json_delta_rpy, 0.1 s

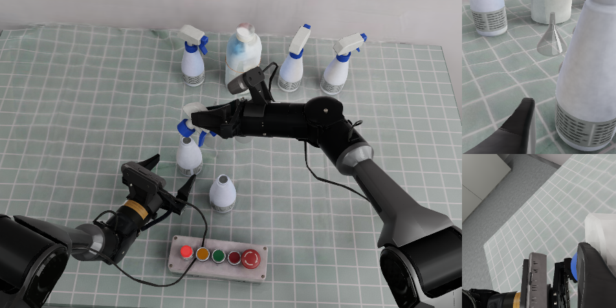R 371 44 253, 19 94 -29, 69 -34 -64, 26. L 343 108 80, 84 -45 -30, -48 -88 -1, 82. Camera -2 3 861, 44 -2 -90, 2 -100 3

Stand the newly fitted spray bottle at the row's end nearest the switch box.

{"right": {"grip": 0.14}, "left": {"position": {"x": -0.6, "y": -0.1, "z": -2.9}, "rotation": {"roll": -0.2, "pitch": 0.3, "yaw": 0.2}, "grip": 0.82}}
